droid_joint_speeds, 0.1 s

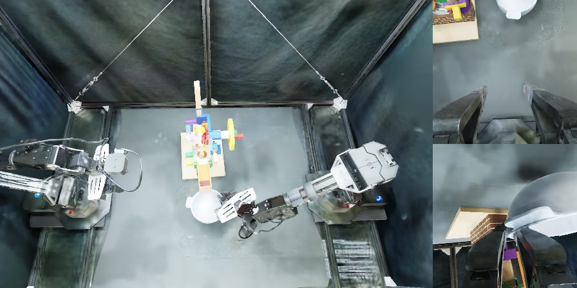R joints 16 9 30 -55 42 -64, -5 -42 79, 43 47 -77, -56 81 18, 4. L joints -2 -45 36 1 69 -2, 0 246 259, 0 -51 -86, -100 1 -1, 44. Camera -251 -6 1043, 43 -2 -90, -2 -100 2

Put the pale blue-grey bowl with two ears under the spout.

[-0.19, 0.05, -0.06, -0.02, 0.01, -0.18, 1.00, 0.00, 0.00, 0.00, 0.00, 0.00, 0.00, 0.26]
